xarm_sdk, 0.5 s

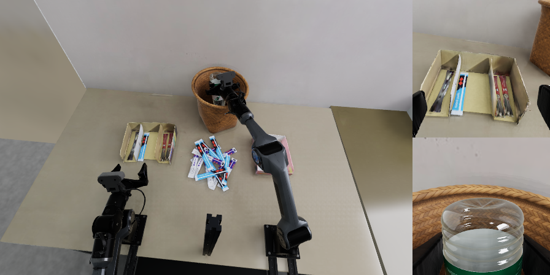R 646 0 222, 88 40 -27, 41 -91 -1, 65. L 179 295 190, 98 2 -22, 6 -98 20, 100. Camera -153 4 926, 56 2 -83, 8 -100 3
right.set_servo_cartesian([645.8, -0.3, 222.4, -178.5, -74.2, 23.0])
right.set_gripper_position(552)
left.set_servo_cartesian([178.6, 294.9, 190.0, 137.0, -72.8, 45.3])
left.set_gripper_position(850)

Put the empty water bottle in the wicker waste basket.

right.set_servo_cartesian([645.5, -0.1, 197.3, -180.3, -71.8, 24.8])
right.set_gripper_position(426)
left.set_servo_cartesian([178.6, 294.9, 190.0, 137.0, -72.8, 45.4])
